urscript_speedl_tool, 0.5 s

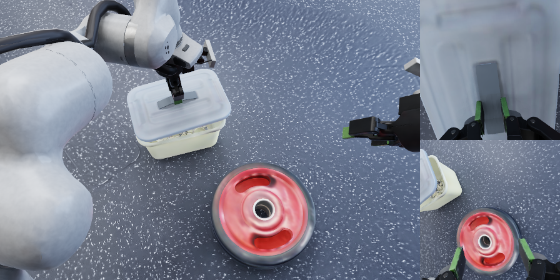R 312 563 316, -32 87 38, 93 36 -2, 75. L -96 719 537, 5 100 -5, 31 -6 -95, 27. Camera 957, 0 88 48, 100 0 0

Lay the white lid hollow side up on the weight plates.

speedl(in_tool([0.051, -0.144, 0.072, 0.91, -0.38, 0.38]), a=5) # right
rq_move(135) # right
speedl(in_tool([0.019, 0.084, -0.108, -1.08, 0.60, -0.87]), a=5) # left
rq_move(255) # left
